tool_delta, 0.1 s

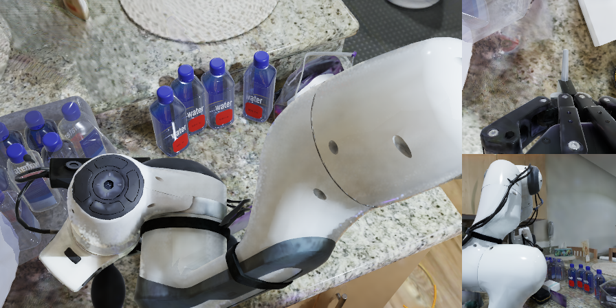R -196 784 323, -22 96 18, 97 19 13, 2. Camera 929, 0 84 55, 100 0 0

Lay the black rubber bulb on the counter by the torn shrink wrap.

R487469539499501501498
